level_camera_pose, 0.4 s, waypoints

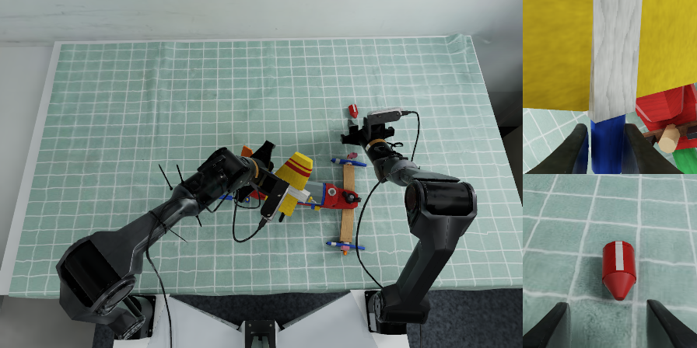R 281 889 499, -13 52 85, 99 -2 17, 40. L 9 769 296, 28 90 33, -48 43 -76, 17. Camera 928, 0 93 36, 100 0 0
R570722375487552585599498517040 L502692324528590533452543424017

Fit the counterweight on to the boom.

R571728387489550586599498514041 L502692324528590533452543424004
